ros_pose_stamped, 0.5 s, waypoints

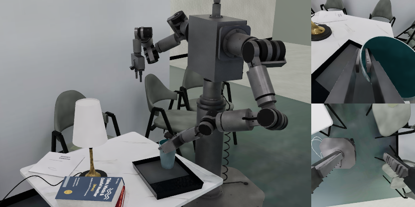R 292 -436 270, -3 1 -100, 1 -100 -1, 78. L 398 258 129, 41 -71 -57, -84 -54 7, 9. Camera 941 1681 905, -32 -88 -34, -94 34 0
right_pose: {position: {x: 0.2920, y: -0.4355, z: 0.2699}, orientation: {x: -1.000, y: -0.008, z: 0.013, w: 0.006}}
right_gripper: {position: 0.0776}
left_pose: {position: {x: 0.3978, y: 0.2578, z: 0.1287}, orientation: {x: 0.785, y: -0.411, z: 0.389, w: 0.251}}
left_gripper: {position: 0.0087}

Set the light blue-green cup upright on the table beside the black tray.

right_pose: {position: {x: 0.2918, y: -0.4354, z: 0.2697}, orientation: {x: -1.000, y: -0.007, z: 0.013, w: 0.006}}
left_gripper: {position: 0.0405}
